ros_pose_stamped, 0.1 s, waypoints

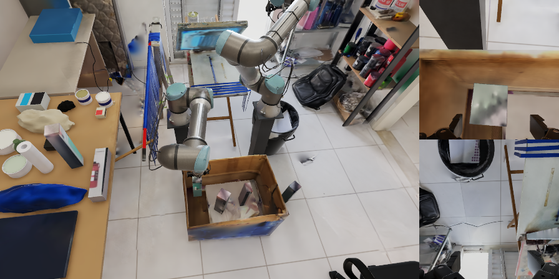R 372 -348 426, 48 -2 -88, 3 100 -1, 88. L -200 201 -381, 33 2 -94, 6 -100 1, 87. Camera -1037 220 1119, 60 -7 -79, -12 -99 0
right_pose: {position: {x: 0.3720, y: -0.3482, z: 0.4259}, orientation: {x: 0.014, y: 0.969, z: -0.006, w: 0.246}}
right_gripper: {position: 0.0876}
left_pose: {position: {x: -0.2000, y: 0.2012, z: -0.3805}, orientation: {x: -0.986, y: -0.031, z: -0.167, w: 0.003}}
left_gripper: {position: 0.0871}

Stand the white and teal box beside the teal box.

left_pose: {position: {x: -0.2233, y: 0.2053, z: -0.2908}, orientation: {x: -0.984, y: -0.117, z: -0.132, w: -0.010}}
left_gripper: {position: 0.0873}
